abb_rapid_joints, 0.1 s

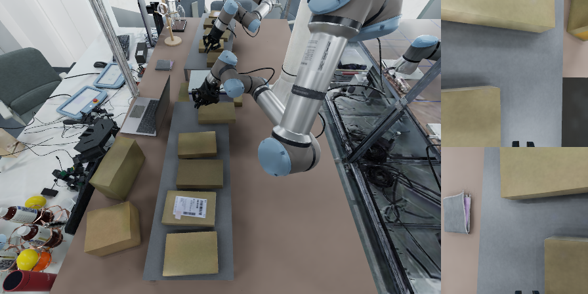R joints 35 -73 114 -79 85 155, 516 -256 183, 51 1 -86, -86 -1 -51, 14. L joints -36 -109 -112 -101 -85 -159, 529 266 175, 51 3 -86, 86 6 51, 11. Camera 376 1055 918, 2 -58 -81, -100 -3 0
T_ROB_R: MoveAbsJ [35.1,-72.7,113.9,-79.0,85.4,155.1], vmax, fine, tool0;
T_ROB_R: g_MoveTo 13.5;
T_ROB_L: MoveAbsJ [-35.5,-109.4,-111.7,-100.6,-84.6,-159.5], vmax, fine, tool0;
T_ROB_L: g_MoveTo 10.7;

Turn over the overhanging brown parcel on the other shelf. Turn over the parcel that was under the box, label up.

T_ROB_R: MoveAbsJ [23.3,-81.5,125.5,-81.5,71.8,162.2], vmax, fine, tool0;
T_ROB_R: g_MoveTo 55.0;
T_ROB_L: MoveAbsJ [-24.2,-102.2,-122.9,-96.4,-71.4,-166.5], vmax, fine, tool0;
T_ROB_L: g_MoveTo 51.9;
